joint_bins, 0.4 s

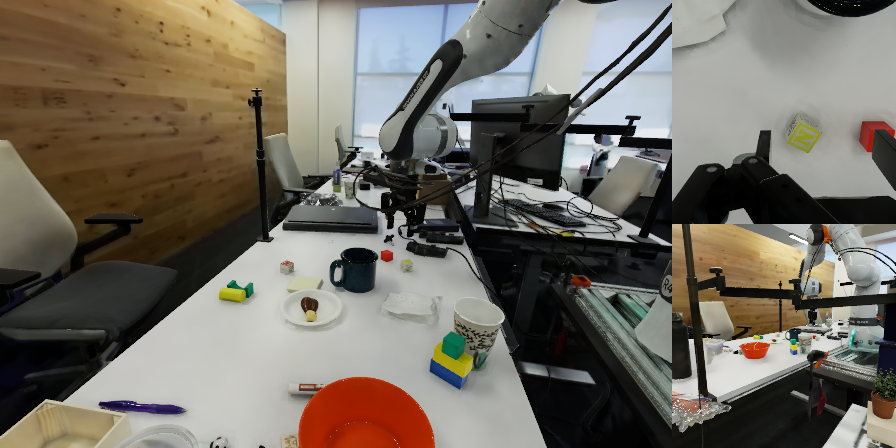R joints 5 30 -36 -120 29 144 77, 500 -305 141, 1 -3 -100, 81 -58 2, 70. Camera 446 580 460, 25 -91 -33, -96 -27 1

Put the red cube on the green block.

104 157 140 161 138 123 117 200
